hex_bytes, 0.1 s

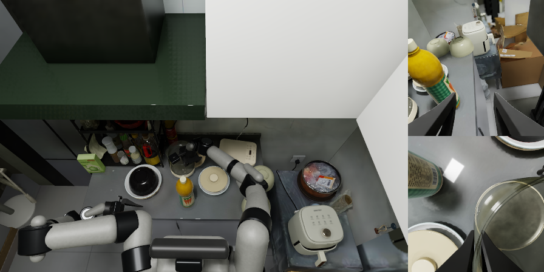R -110 1128 595, -27 95 -18, -53 1 85, 7. L -282 1010 318, 96 29 -1, -7 20 -98, 39. Camera 1290, -1 83 56, 100 2 0

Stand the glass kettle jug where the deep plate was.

8028067FD800800800FFF8008008008008008008BF
